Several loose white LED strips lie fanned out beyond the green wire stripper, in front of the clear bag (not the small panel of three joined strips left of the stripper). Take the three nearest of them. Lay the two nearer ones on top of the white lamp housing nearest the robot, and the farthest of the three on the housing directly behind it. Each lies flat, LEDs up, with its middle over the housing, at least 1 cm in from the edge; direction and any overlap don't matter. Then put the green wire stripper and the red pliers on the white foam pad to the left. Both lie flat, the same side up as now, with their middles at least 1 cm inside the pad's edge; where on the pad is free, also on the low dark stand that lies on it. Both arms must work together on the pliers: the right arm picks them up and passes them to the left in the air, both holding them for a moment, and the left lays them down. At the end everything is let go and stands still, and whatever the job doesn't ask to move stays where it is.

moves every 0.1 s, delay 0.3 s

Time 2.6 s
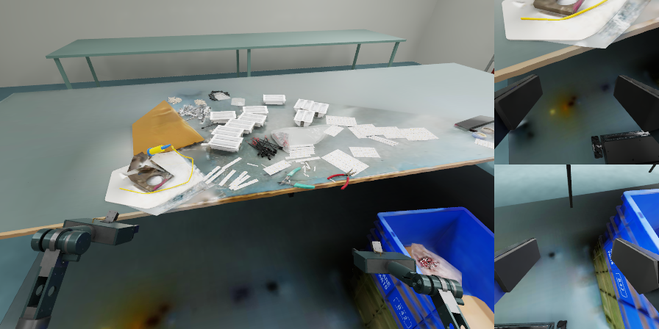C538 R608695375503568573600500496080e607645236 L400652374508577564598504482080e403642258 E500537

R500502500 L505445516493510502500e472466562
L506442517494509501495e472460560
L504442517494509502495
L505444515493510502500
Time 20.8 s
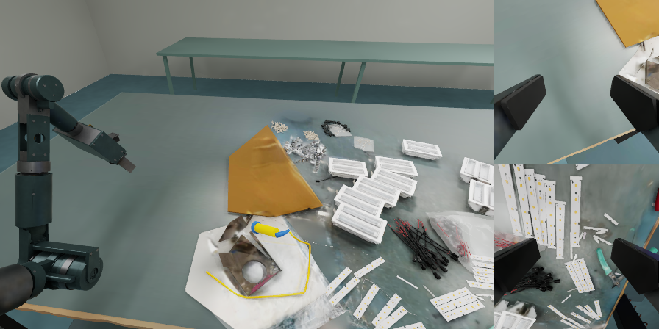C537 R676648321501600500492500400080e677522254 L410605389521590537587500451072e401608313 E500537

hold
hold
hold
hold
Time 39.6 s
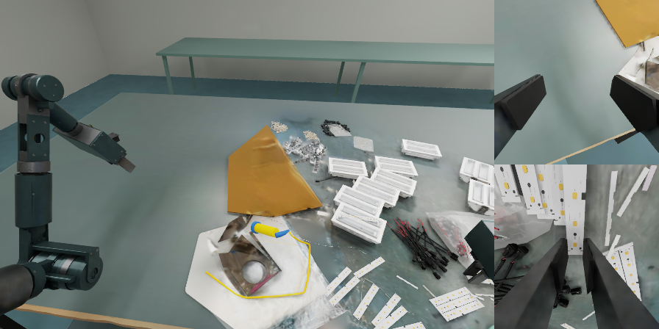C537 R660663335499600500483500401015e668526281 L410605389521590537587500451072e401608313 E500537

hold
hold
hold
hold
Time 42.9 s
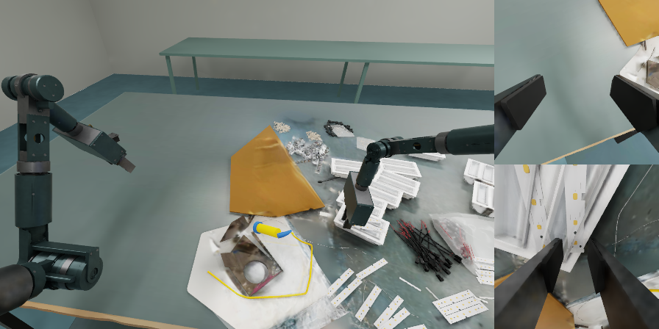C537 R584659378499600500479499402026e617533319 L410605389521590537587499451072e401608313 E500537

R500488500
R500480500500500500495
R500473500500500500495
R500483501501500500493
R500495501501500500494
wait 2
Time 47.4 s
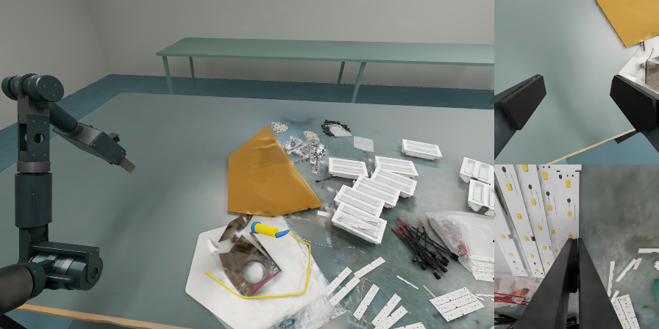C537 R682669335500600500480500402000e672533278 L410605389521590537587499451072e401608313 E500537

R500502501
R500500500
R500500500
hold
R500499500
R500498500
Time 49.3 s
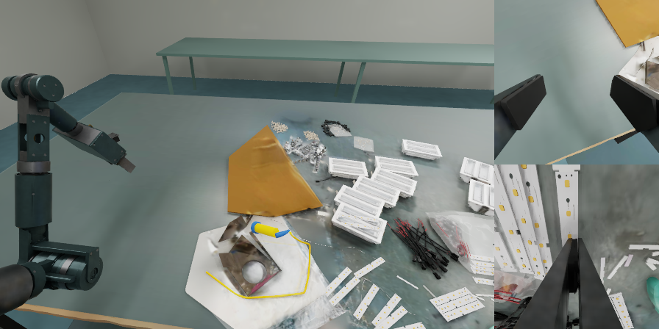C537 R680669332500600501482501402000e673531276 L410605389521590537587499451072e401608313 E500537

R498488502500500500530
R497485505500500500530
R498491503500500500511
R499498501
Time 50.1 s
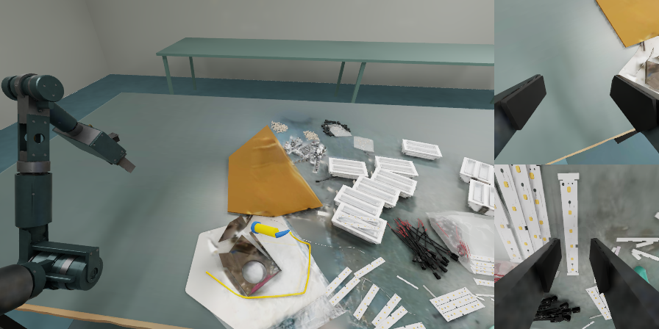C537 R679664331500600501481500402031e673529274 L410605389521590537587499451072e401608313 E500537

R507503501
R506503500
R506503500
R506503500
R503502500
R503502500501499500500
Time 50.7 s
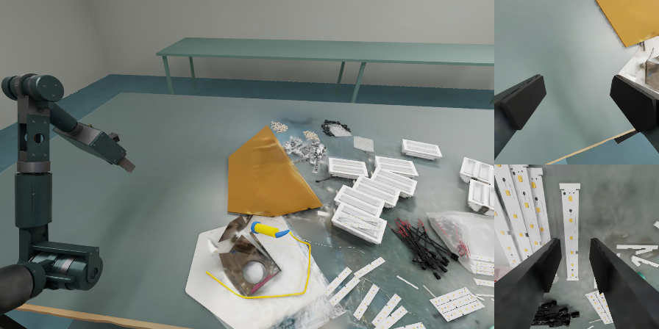C537 R682665331501600500482500402031e673530274 L410605389521590537587499451072e401608313 E500537

R504502500
R504502500
R504502500
R504502500
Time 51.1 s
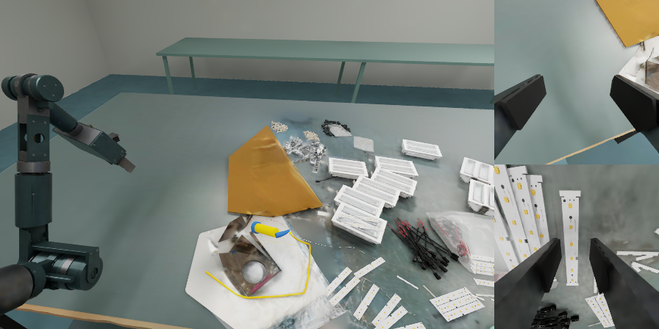C537 R684666330500600500483500401031e674531274 L410605389521590537587499451072e401608313 E500537

R503501500
R503501500
R504502501
R503502500
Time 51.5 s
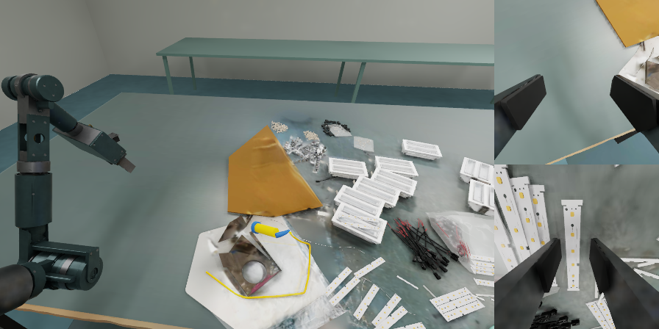C537 R685667331501600500483501401031e674532273 L410605389521590537587499451072e401608313 E500537

R501503500
R500504500
R500503500
R500502500
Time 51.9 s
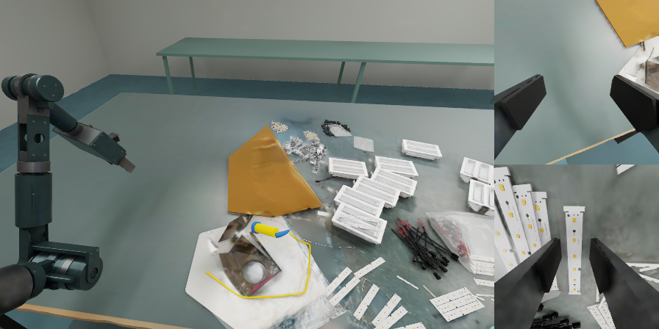C537 R687668331501600500483501401031e674533274 L410605389521590537587499451072e401608313 E500537

R500503500
hold
hold
hold
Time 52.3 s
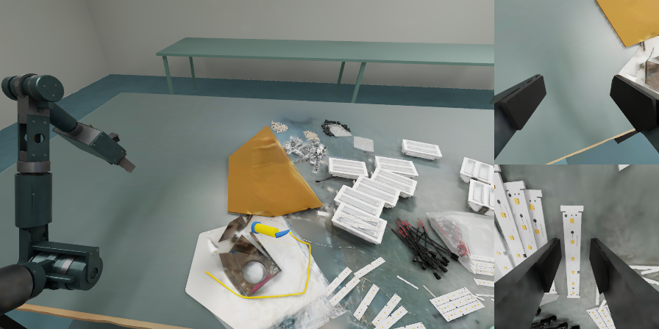C537 R687669330500600500483500401031e674533274 L410605389521590537587499451072e401608313 E500537

hold
R500500500500499500495
R500500500500499500495
R500500500500500500492
R500499501500500500495
R500499501500500500492
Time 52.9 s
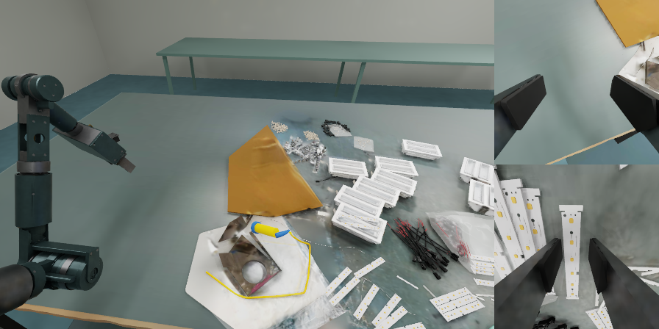C537 R686670330500600500484500401028e675534274 L410605389521590537587499451072e401608313 E500537

R500500501500500500495
R499500500500500500492
R500500500500500500495
R500500500500500500494
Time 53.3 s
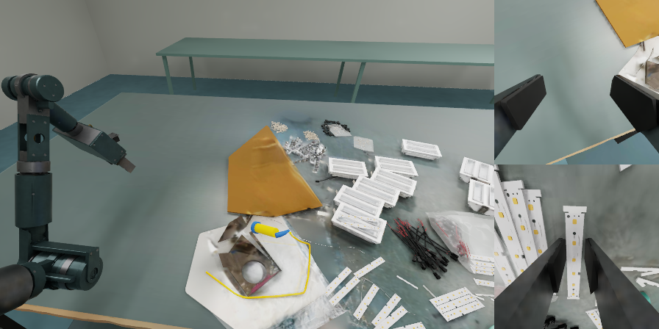C537 R687670330500600500484500401018e675534274 L410605389521590537587499451072e401608313 E500537

R500500501500500500495
R500500501500500500494
R499499501500500500506
hold
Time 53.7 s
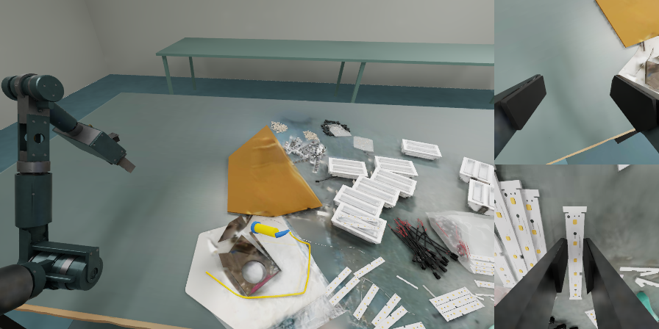C537 R686670330500600500484500401015e675534274 L410605389521590537587499451072e401608313 E500537

R500492501
R500484500
R496472503
R491463506
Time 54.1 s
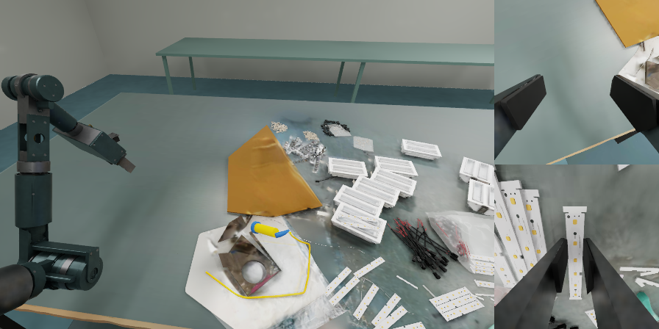C537 R686669331500600500484500401015e674532273 L410605389521590537587499451072e401608313 E500537

R494477506
R500494502
hold
hold
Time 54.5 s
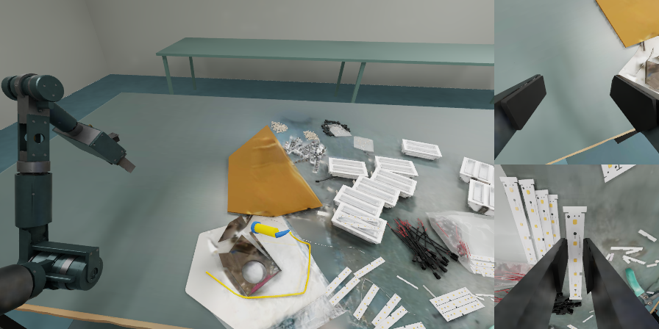C537 R684656333500600502483502402015e674527270 L410605389521590537587499451072e401608313 E500537

hold
R500498507e497499505
R498492526501501497500e490498519
R491487549502501494500e480497534
R478484569504501494500e469499548
R462485583505501495500e459502557
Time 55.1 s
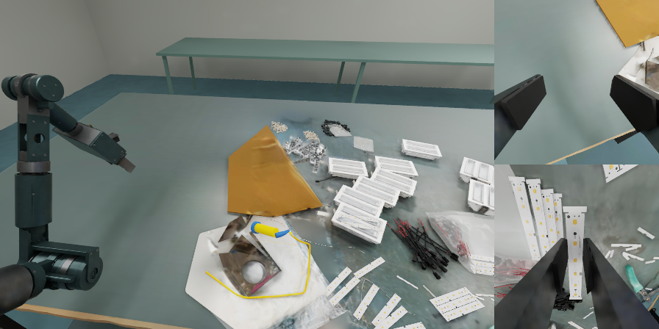C537 R685656335502600500482501402015e671526275 L410605389521590537587499451072e401608313 E500537

R441490589505500496500e450509561
R420497587506499498500e444516559
R405503578506499501500e442521552
R397508564504499503500e442524544
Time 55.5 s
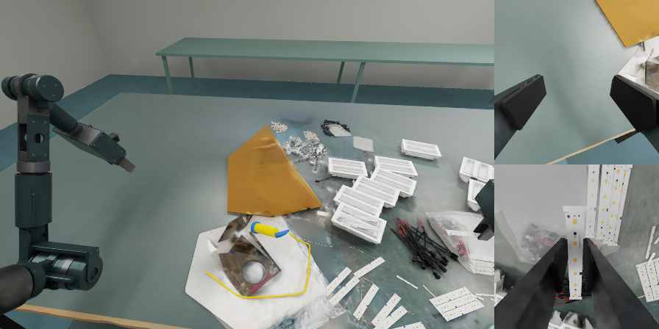C537 R671649370510599508480510403016e656528295 L410605389521590537587499451072e401608313 E500537

R404510546503499504500e449524533
R419511528502498504500e459519522
R450507514501499503500e475512512
R481503504e490505505
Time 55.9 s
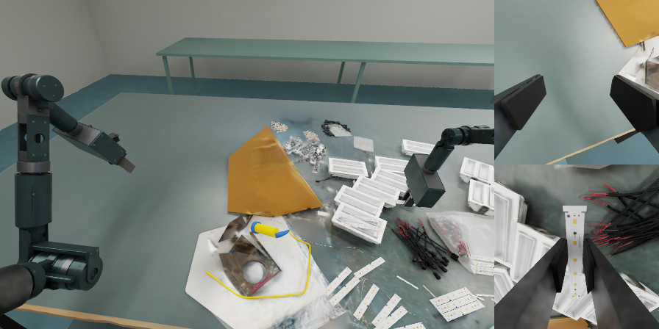C537 R629652399507599515480516403016e635536314 L410605389521590537587499452072e401608312 E500537

R497501501
hold
hold
hold
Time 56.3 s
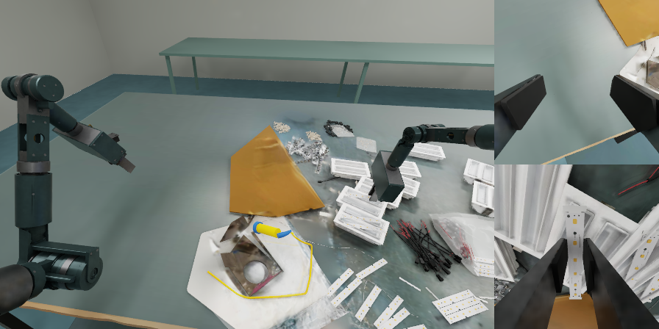C537 R615653403503599516480517403016e626540318 L410605389521590537587499451072e401608313 E500537

hold
R500505500
R500510499
R501511499
R501506499
R500504500
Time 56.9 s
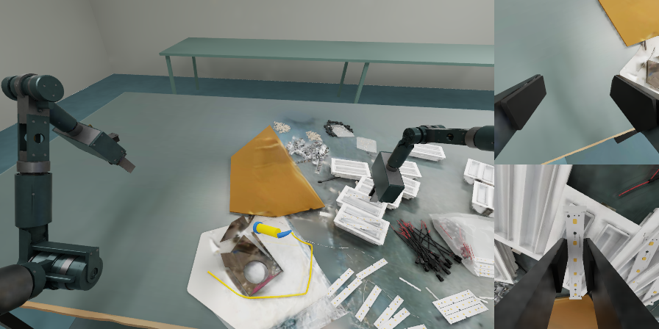C537 R615656403503599516480516403016e626541319 L410605389521590537587499451072e401608313 E500537

R500504500
R500503500500500500514
R500501500500500500510
hold
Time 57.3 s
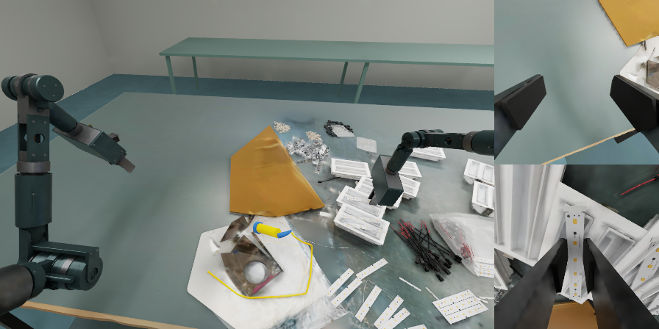C537 R616658402503599516479516403016e626542319 L410605389521590537587499451072e401608313 E500537

hold
hold
hold
R500494500
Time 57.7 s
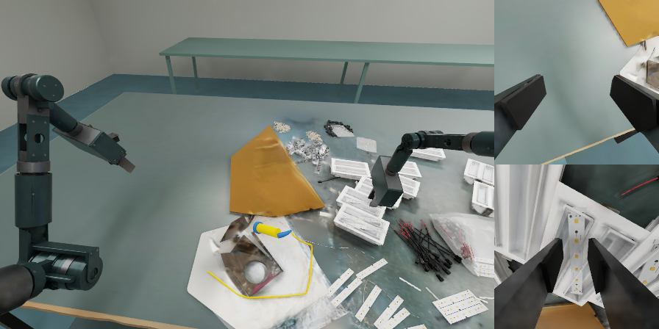C537 R616658402503599516479516404026e626542319 L410605389521590537587499451072e401608313 E500537

R500488500
R500481500500500500510
R500475500500500500510e506487495
R500484501e506493496
R501496501
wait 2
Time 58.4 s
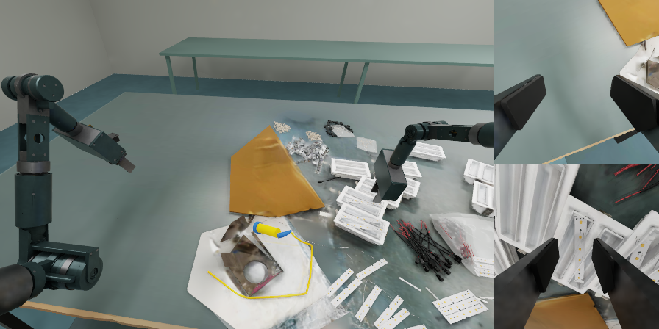C537 R617649403504599516480517403036e627539318 L410605389521590537587499451072e401608313 E500537

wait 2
R504499498e502498499
R515498493500502498500e507493496
R530496485499504495500e513487492
R543495477499505494500e519481487
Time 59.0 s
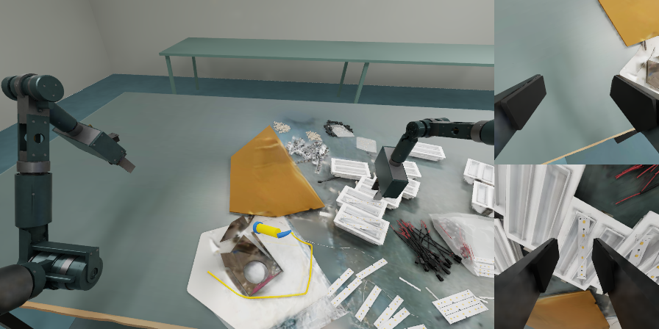C537 R617650403504599516480516403036e629537317 L410605389521590537587499451072e401608313 E500537

R553494468499506493500e524476482
R559494457499508493500e528473476
R562494447499509493500e531472471
R563494438498509493500e533472465
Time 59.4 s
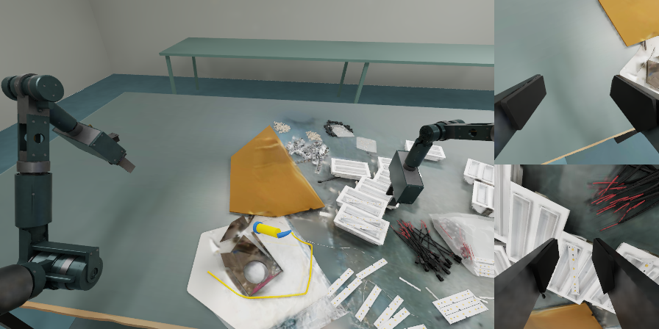C537 R633649393513598514474517405036e636531311 L410605389521590537587499451072e401608313 E500537

R557498429498510495500e534475461
R546503420498510498500e534477456
R535507415498510500500e533481453
R521511412498509502500e532486451
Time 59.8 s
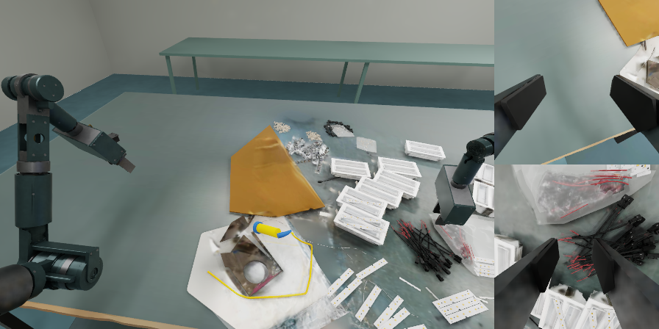C537 R659647366524597509463518409036e649520297 L410605389521590537587499451072e401608313 E500537

R504514412498508505500e530491450
R491515417498507507500e527496452
R477516422499506508500e524500453
R467516429499505509500e521504457
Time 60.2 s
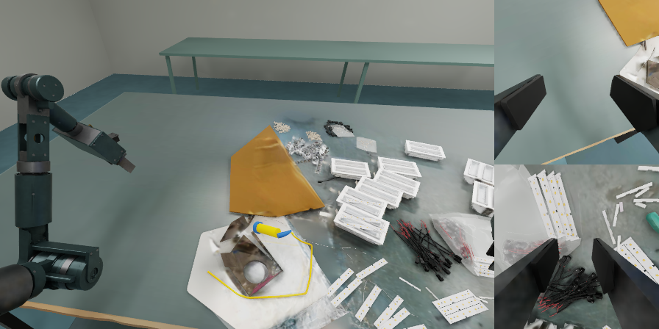C537 R669652329523597503451514414036e662513277 L410605389521590537587499451072e401608313 E500537

R462513439499503510500e518506462
R461510450500503510500e514507468
R464507460500503509500e511507475
R473504473500502506500e508506482
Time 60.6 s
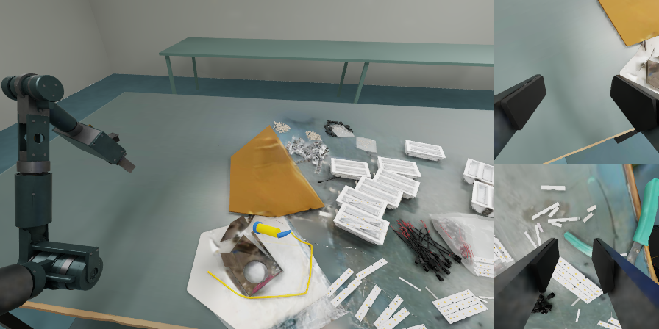C537 R656658298510599500443506418036e671513260 L410605389521590537587500451072e401608313 E500537

R484502484500500504500e504504490
R494500494e501501496
hold
hold
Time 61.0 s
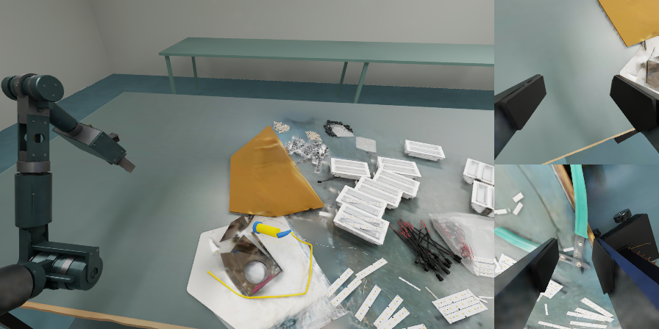C537 R644660285500600500441500419036e675515251 L410605389521590537587500451072e401608313 E500537

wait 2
R503503498
R506505497500501499500
R506505496
R505505496
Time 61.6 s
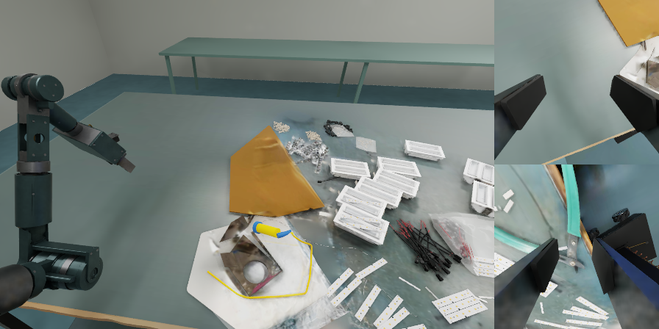C537 R644660285499600500441500419036e675516250 L410605389521590537587500451072e401608313 E500537

R505505496e505507492
R504504497499501500500e505507491
R504503498
R504503498
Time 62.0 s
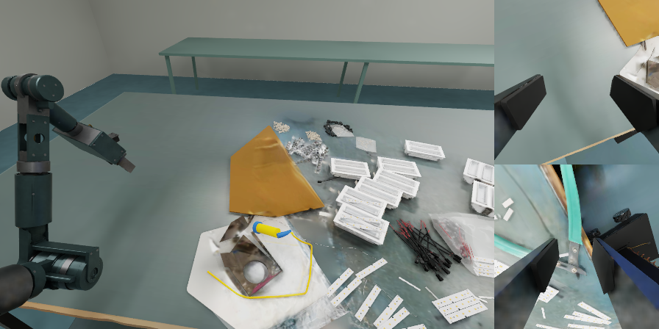C537 R646663283500600500440500420036e676517249 L410605389521590537587500451072e401608313 E500537

R503503498
R503502498
R502502498500501500500e504506491
R501503500e505508491
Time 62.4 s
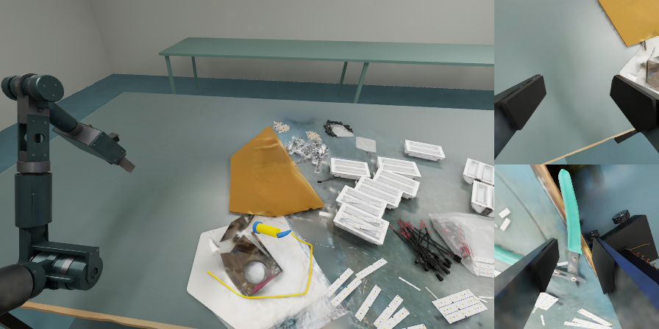C537 R648664282500600500439500420036e678519247 L410605389521590537587500451072e401608313 E500537

R499504501
R500504500
R500504500
R500504500e505510492
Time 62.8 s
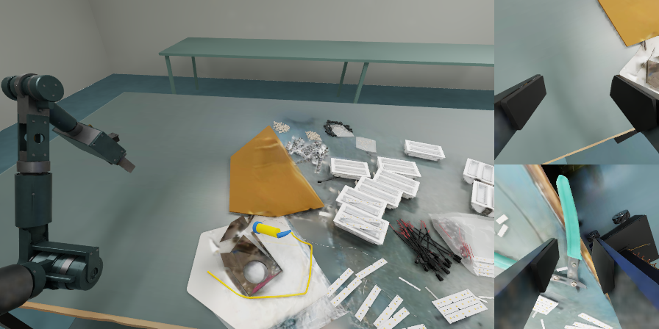C537 R649665282500600500439500421036e679522245 L410605389521590537587500451072e401608313 E500537

R500504500e506511489
R498504501
R499502500
R500502499
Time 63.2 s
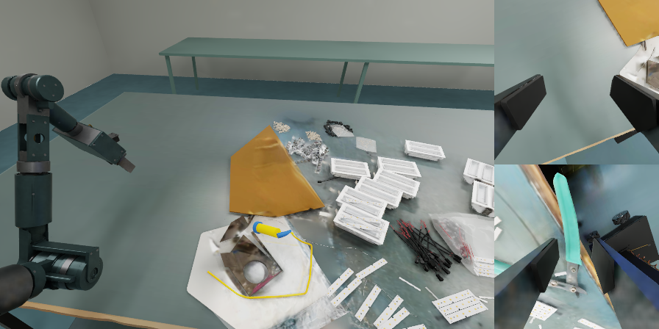C537 R649667281501600499439499421036e680524243 L410605389521590537587500451072e401608313 E500537

R500502500e504510490
Re504509490
hold
hold
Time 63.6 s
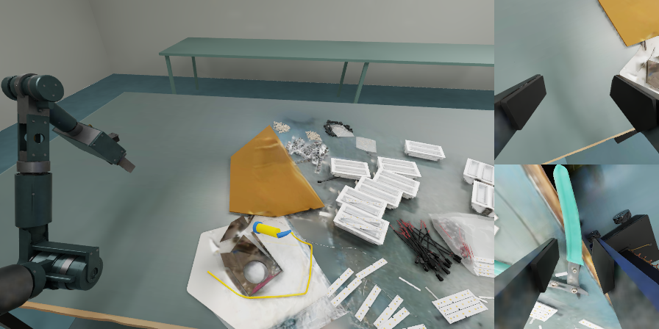C537 R649669281501600499439499421036e681527242 L410605389521590537587500451072e401608313 E500537

hold
hold
hold
R500500500500500500491
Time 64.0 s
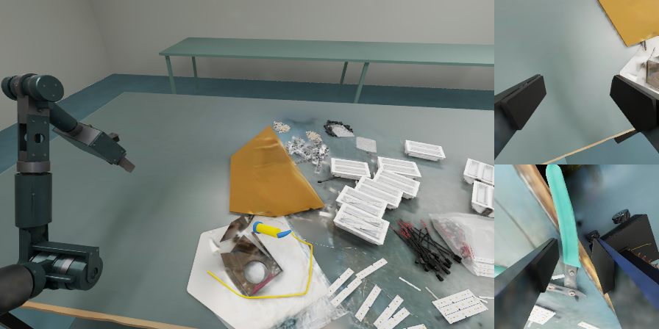C537 R649669281500600499438499421036e682529240 L410605389521590537587500451072e401608313 E500537

R500500500500500500491
R500500500500500500483
R500500500500500500483
R500500500500500500487
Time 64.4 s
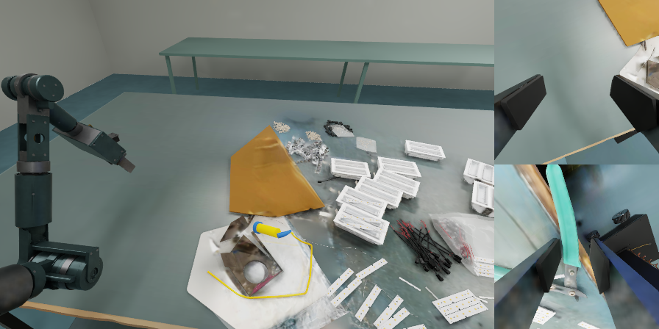C537 R649669281500600499438499421029e682529240 L410605389521590537587500451072e401608313 E500537

R500500500500500500487
R500500500500500500492
R500500500500500500492
R500492500500500500492
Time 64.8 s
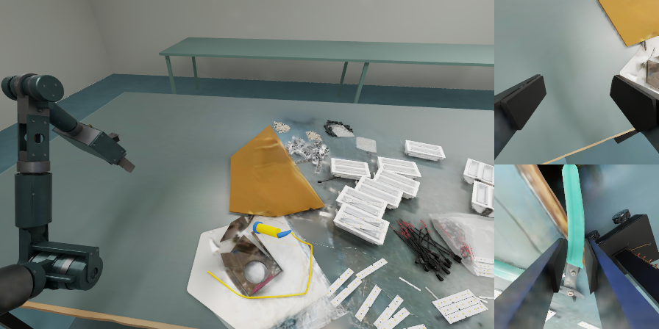C537 R649669281500600499439499421019e682529240 L410605389521590537587500451072e401608313 E500537

R500484500
R495471515501492500490
R489460530501484500490
R487457535501481500490
